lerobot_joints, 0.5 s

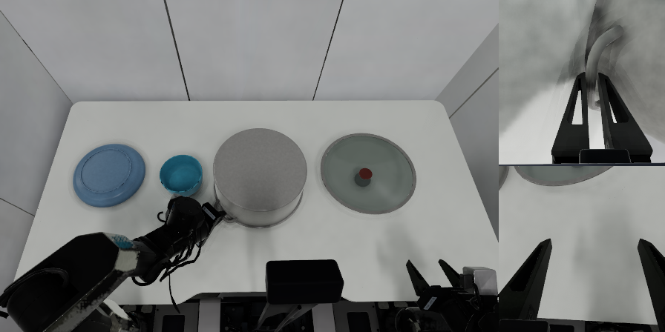R joints 0 22 -26 32 5 6, 109 -318 127, 88 7 -47, 2 -99 -12, 73. L joints -39 96 -19 -38 -4 -86, 255 113 20, 54 -53 -66, 47 -46 76, 13. Camera 6 53 764, 47 -2 -88, -1 -100 1
{"right_j1.pos": 0.1, "right_j2.pos": 21.6, "right_j3.pos": -26.0, "right_j4.pos": 32.1, "right_j5.pos": 4.5, "right_j6.pos": 5.6, "right_grip.pos": 75, "left_j1.pos": -38.9, "left_j2.pos": 96.3, "left_j3.pos": -18.6, "left_j4.pos": -37.9, "left_j5.pos": -4.5, "left_j6.pos": -85.9, "left_grip.pos": 13}

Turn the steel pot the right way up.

{"right_j1.pos": 6.3, "right_j2.pos": 44.8, "right_j3.pos": -36.4, "right_j4.pos": 39.0, "right_j5.pos": 11.5, "right_j6.pos": 9.8, "right_grip.pos": 56, "left_j1.pos": -33.4, "left_j2.pos": 94.5, "left_j3.pos": -16.9, "left_j4.pos": -35.8, "left_j5.pos": -16.9, "left_j6.pos": -74.7, "left_grip.pos": 0}
